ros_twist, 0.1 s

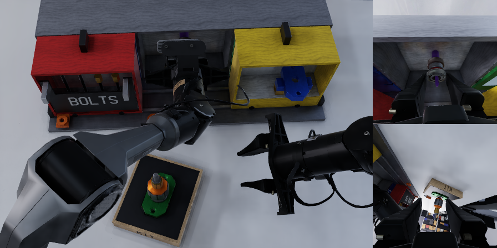R 258 -86 110, 13 67 -73, -97 -8 -25, 47. L 517 25 88, 91 6 -42, 6 -100 -1, 38. Camera -9 17 755, 48 0 -88, 1 -100 0

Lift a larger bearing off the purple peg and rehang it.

right_twist: {linear: {x: 0.000, y: 0.000, z: 0.000}, angular: {x: 0.00, y: 0.00, z: 0.00}}
right_gripper: {position: 0.048}
left_twist: {linear: {x: -0.066, y: -0.009, z: 0.017}, angular: {x: 0.04, y: -0.01, z: 0.01}}
left_gripper: {position: 0.031}
